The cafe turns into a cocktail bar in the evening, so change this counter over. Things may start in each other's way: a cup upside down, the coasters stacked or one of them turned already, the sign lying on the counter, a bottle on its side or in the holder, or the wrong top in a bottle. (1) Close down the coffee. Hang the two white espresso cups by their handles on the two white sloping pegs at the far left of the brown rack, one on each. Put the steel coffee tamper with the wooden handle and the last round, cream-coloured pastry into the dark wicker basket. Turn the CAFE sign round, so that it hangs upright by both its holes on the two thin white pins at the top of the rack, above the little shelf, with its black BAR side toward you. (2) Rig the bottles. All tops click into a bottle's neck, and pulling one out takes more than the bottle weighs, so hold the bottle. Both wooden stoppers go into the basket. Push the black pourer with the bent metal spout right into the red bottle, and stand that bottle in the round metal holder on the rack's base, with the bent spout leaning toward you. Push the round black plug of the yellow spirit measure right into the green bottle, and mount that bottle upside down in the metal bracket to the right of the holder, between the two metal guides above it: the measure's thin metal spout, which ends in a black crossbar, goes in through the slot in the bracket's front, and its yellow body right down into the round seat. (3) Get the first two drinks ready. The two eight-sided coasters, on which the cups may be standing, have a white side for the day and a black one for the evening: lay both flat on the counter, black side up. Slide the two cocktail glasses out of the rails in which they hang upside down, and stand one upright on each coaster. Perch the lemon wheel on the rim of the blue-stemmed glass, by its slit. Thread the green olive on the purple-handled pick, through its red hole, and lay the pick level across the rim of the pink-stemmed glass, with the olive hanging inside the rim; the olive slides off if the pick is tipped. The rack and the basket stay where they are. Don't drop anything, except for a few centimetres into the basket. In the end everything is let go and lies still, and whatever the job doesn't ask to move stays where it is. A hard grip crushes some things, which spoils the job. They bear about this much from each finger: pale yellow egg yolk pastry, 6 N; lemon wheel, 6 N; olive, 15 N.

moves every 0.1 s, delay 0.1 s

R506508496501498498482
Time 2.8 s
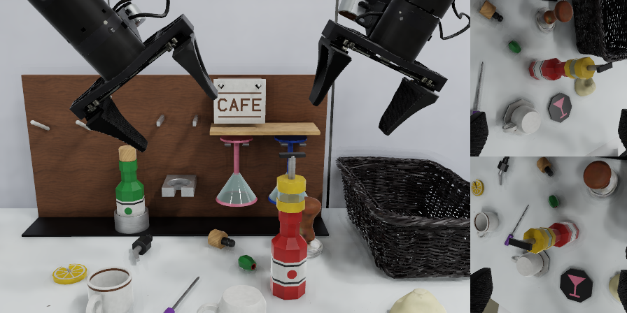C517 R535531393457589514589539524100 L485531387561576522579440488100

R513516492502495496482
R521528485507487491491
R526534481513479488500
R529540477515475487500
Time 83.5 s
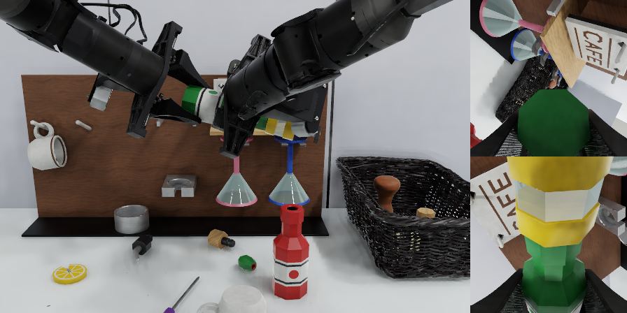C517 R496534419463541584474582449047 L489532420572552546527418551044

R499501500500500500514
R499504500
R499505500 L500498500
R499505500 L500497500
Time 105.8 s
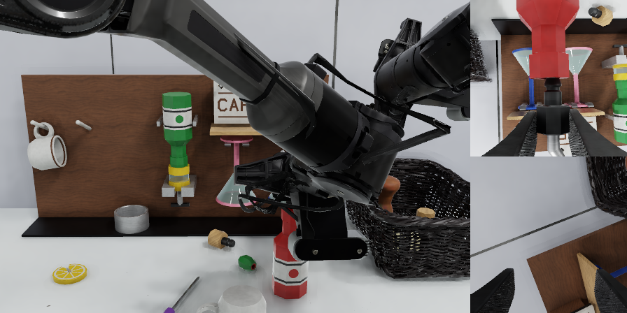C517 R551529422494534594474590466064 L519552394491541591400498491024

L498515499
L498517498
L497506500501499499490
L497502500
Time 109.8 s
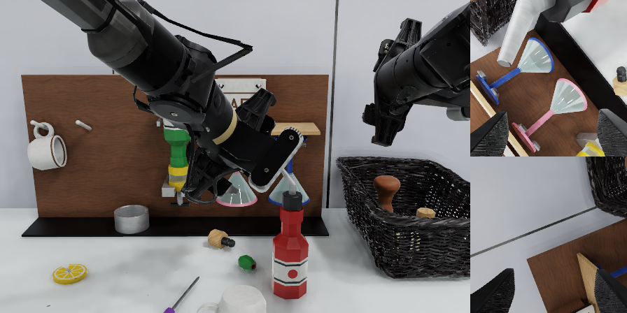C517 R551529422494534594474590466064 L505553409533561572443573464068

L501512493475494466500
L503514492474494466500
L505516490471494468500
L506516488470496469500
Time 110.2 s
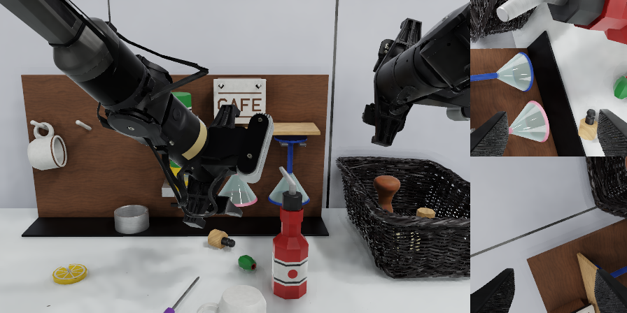C517 R551529422494534594474590466064 L504561406550564558476575438068

L507515486468496469500
L508514484467498469500
L509510481466500471500
L509506479467502472500
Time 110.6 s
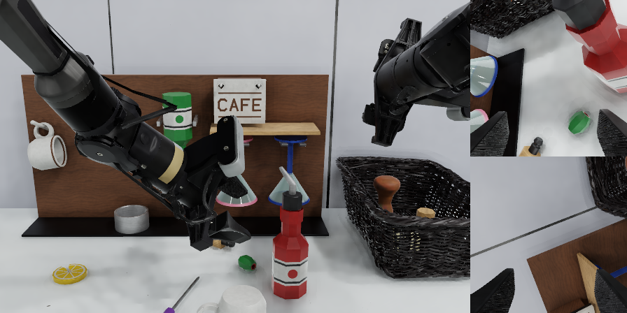C517 R551529422494534594474590466064 L504569402568562539504549413068

L510499479471504475500
L510494479474506477500
L512492481480508481500
L513491482484508484500
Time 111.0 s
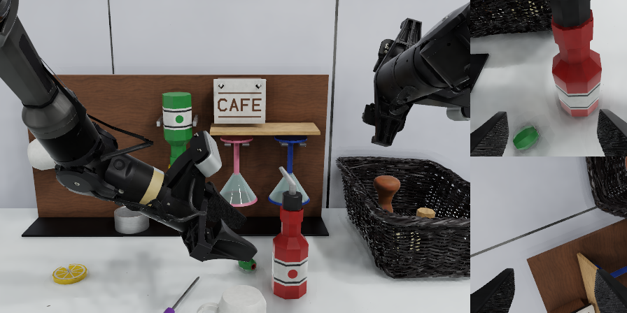C517 R551529422494534594474590466064 L506573395584551519514513402068

L516493488491507490500
L518494494497505494500
L515493499501503497500
L511491499502503498500
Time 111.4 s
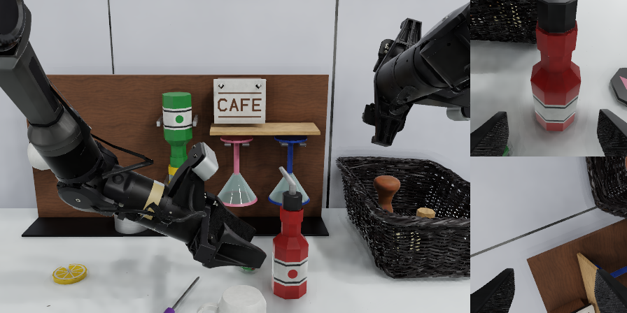C517 R551529422494534594474590466064 L509574392589545509510499401068

L508489500502502498500
L506489501502502498500
L506490501502502498500
L506489501502502498500
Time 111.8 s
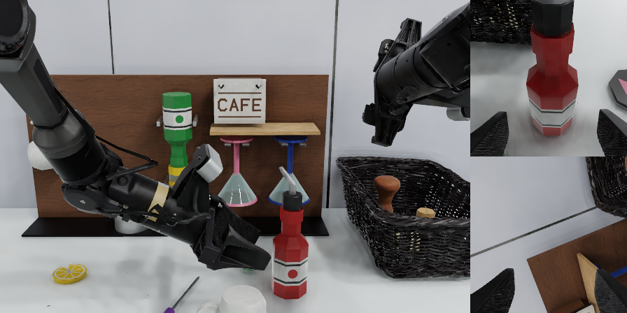C517 R551529422494534594474590466064 L510574391589544509510499401068

L505491500502502498500
L503494499
L501495499
L500497500
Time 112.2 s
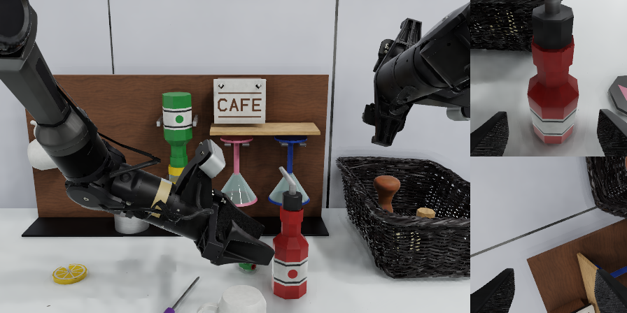C517 R551529422494534594474590466064 L511573392590543508509500400068

L500497501
L500498501
hold
hold
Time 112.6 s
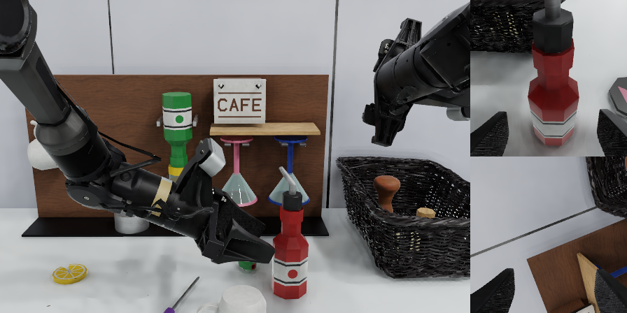C517 R551529422494534594474590466064 L511572392590542508509500400068

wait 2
L506503501
L513506501500501500500
L519509501
L521514501
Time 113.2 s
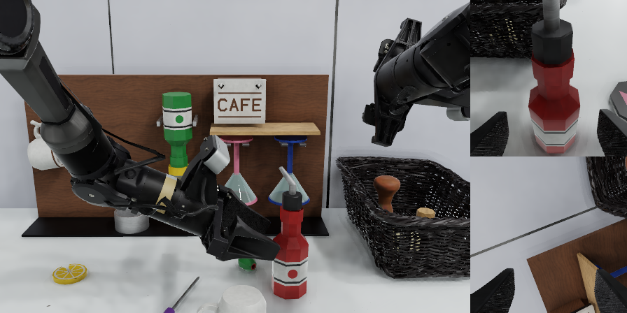C517 R551529422494534594474590466064 L514571392591542507507502400068

L519515503
L516515504
L508512505498498501500
L503510504498498501500
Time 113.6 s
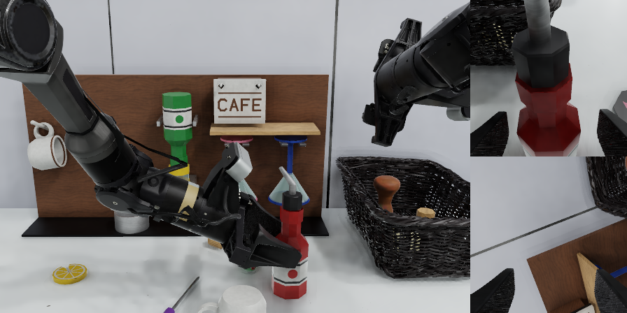C517 R551529422494534594474590466064 L520574392591541505505503400068

L500508504498497501500
L499508503498498502500
L499508503498498502500
L499508503498498502500
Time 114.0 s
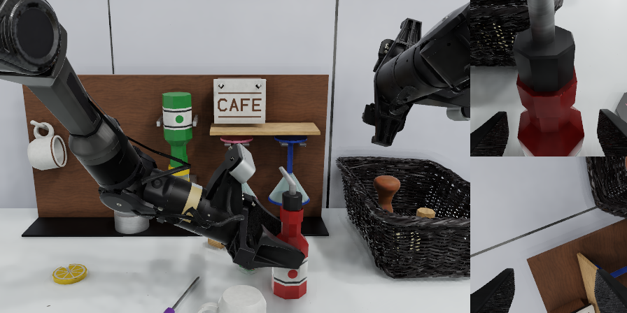C517 R551529422494534594474590466064 L521574392591541505505502400068

L499507501
L499505500
L500502500
hold
